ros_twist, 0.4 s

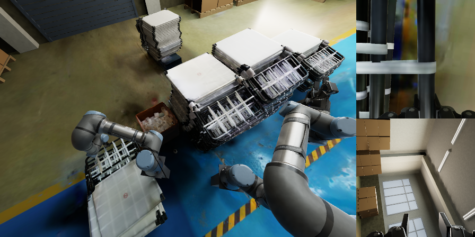R 452 -609 1111, 93 -18 32, -33 0 94, 43. L 177 945 325, -1 -1 -100, 72 69 -2, 19. Camera -116 -2 1587, 49 14 -86, 15 -99 -8

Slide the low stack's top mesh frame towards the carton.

right_twist: {linear: {x: 0.000, y: 0.000, z: 0.000}, angular: {x: 0.00, y: 0.00, z: 0.00}}
right_gripper: {position: 0.042}
left_twist: {linear: {x: 0.071, y: -0.007, z: 0.056}, angular: {x: 0.00, y: 0.00, z: -0.10}}
left_gripper: {position: 0.000}
